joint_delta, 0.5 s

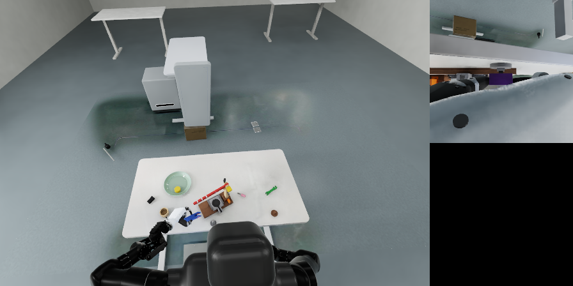R joints 16 -21 14 83 108 -13 -26, 256 13 31, 77 40 -50, -46 89 0, 22, tips -26 117 185, -32 165 206, -38 125 157, -59 130 148, -79 136 140. L joints -18 54 -32 -110 82 11 15, 337 178 120, -2 -74 -67, 100 -1 -2, 27, tips 10 115 197, 12 176 203, 23 127 151, 45 133 146, 66 138 140. Camera -45 34 1238, 65 -2 -76, -5 -100 -2

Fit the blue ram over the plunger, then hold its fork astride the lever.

R488504517501488489505478t500500500l500500500 L547452493516474570437473t500500500i500500500
